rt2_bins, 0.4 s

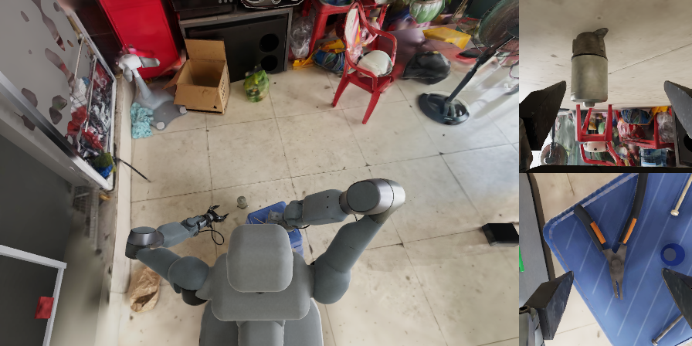R 243 -73 421, 1 23 -97, 99 -12 -2, 76. L 494 229 114, 59 -54 -60, 68 74 0, 80. Camera -103 -7 1639, 49 0 -87, -1 -100 -1

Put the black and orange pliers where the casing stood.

0 128 128 124 127 129 130 125 128 128 128 128 128 128 55
